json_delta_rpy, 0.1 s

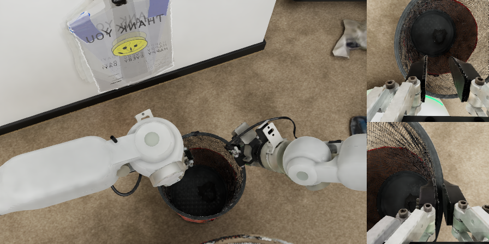R 378 -201 257, 49 30 -82, 38 -92 -11, 7. L 327 -43 366, 9 -15 -99, 14 -98 16, 29. Camera 105 15 1215, 37 -12 -92, -30 -95 0

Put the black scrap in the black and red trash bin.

{"right": {"position": {"x": 1.0, "y": 0.0, "z": 2.7}, "rotation": {"roll": 0.1, "pitch": -0.1, "yaw": 0.0}, "grip": 0.00}, "left": {"position": {"x": 0.4, "y": 2.7, "z": 2.4}, "rotation": {"roll": -0.2, "pitch": 0.0, "yaw": 0.0}, "grip": 0.31}}
